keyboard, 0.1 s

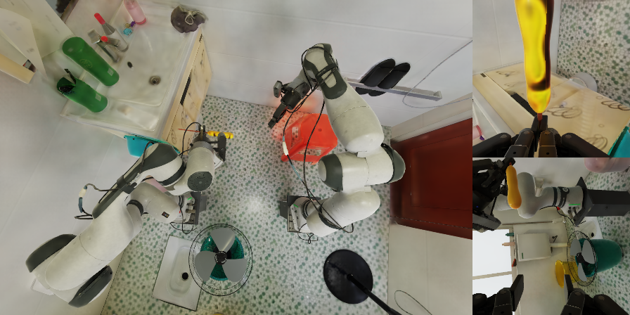R 140 691 322, -61 33 -72, 23 94 23, 52. L -185 669 281, -18 68 71, -12 70 -70, 6. Camera 1543, -4 97 23, 100 4 0

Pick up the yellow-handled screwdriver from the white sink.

R> a13 r1 w2 k2 q2 j2 x1 L> d23 f3 s8 i3 q1 l1 x6
